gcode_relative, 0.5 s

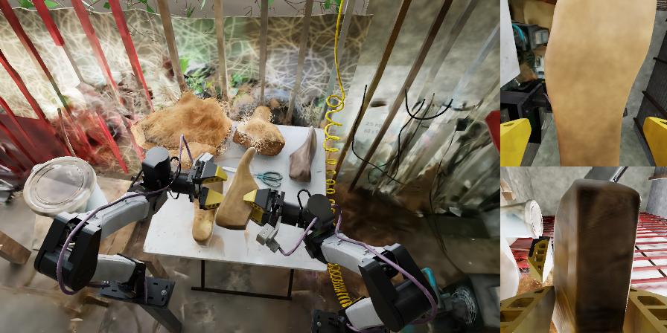R 207 17 244, 3 100 9, -1 -9 100, 50. L 242 90 239, 5 -100 -4, 11 -4 99, 92. Camera -206 -70 1028, 56 11 -82, 19 -98 0

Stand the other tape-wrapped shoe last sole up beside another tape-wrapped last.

T1 G91 G1 X0.0 Y0.0 Z0.0 A0.0 B0.0 C0.0 S7.7
T2 G91 G1 X-1.5 Y-15.1 Z-1.6 A-0.6 B0.0 C-0.6 S93.0
